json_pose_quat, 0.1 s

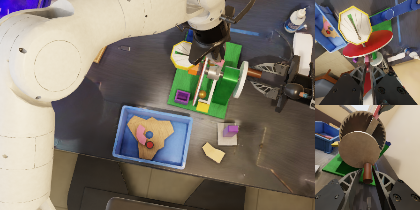R 461 -185 110, 27 91 -32, 86 -8 50, 30. L 435 -83 234, -17 -33 -93, 90 -43 -1, 8. Camera 107 1 1068, 23 4 -97, 18 -98 0
{"right": {"position": [0.461, -0.185, 0.110], "rotation": [0.209, -0.493, -0.647, -0.543], "gripper": 0.030}, "left": {"position": [0.435, -0.083, 0.234], "rotation": [0.097, 0.829, 0.526, -0.164], "gripper": 0.008}}

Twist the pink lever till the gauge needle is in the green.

{"left": {"rotation": [0.097, 0.829, 0.525, -0.165], "gripper": 0.000}}
